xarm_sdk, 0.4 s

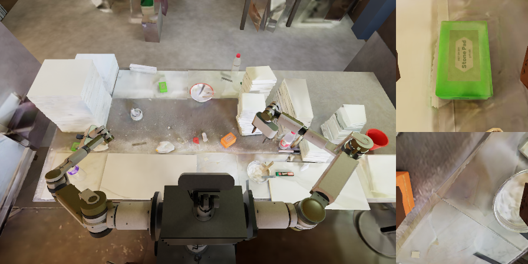R 519 -375 219, 0 0 -100, -78 -62 0, 83. L 538 776 82, 6 70 -71, 100 -10 -1, 84. Camera -149 40 1368, 52 -3 -85, -1 -100 3
right.set_servo_cartesian([518.5, -375.3, 218.5, 179.9, 0.1, -51.6])
right.set_gripper_position(839)
left.set_servo_cartesian([538.2, 776.4, 82.2, -179.4, -44.8, 83.9])
left.set_gripper_position(850)

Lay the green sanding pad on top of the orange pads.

right.set_servo_cartesian([510.8, -391.4, 232.9, 180.2, 0.0, -51.7])
right.set_gripper_position(827)
